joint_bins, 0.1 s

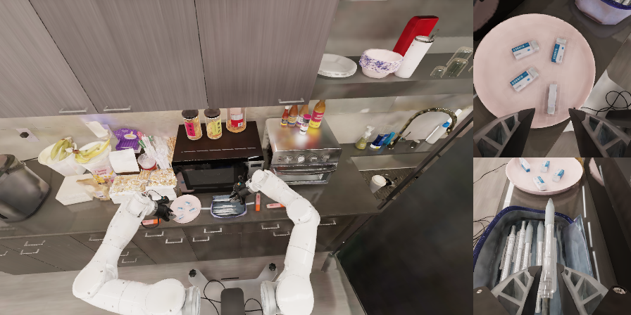R joints 12 -65 -39 -60 78 -1 56, 529 -12 74, -1 71 -71, 100 1 0, 13. L joints 22 -15 -22 -90 -36 46 -63, 455 310 79, 24 -41 -88, -79 -61 7, 35. Camera -96 -18 1129, 67 -4 -74, -6 -100 -1

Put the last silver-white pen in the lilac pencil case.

123 125 128 132 128 126 127 0 133 126 130 128 129 118 134 98
